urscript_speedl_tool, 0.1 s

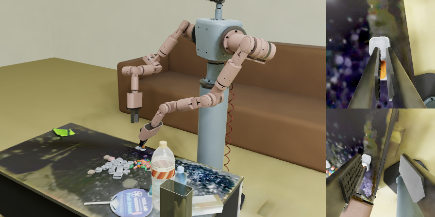R -185 796 1946, -1 97 -26, 37 24 90, 49. L -133 905 1826, -42 85 32, 62 1 79, 6. Camera 943, 0 34 94, 100 0 0

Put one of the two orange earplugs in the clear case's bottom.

speedl(in_tool([0.000, 0.000, 0.000, 0.00, 0.00, 0.00]), a=5) # right
rq_move(100) # right
speedl(in_tool([-0.010, 0.003, 0.004, 0.00, 0.00, 0.00]), a=5) # left
rq_move(239) # left
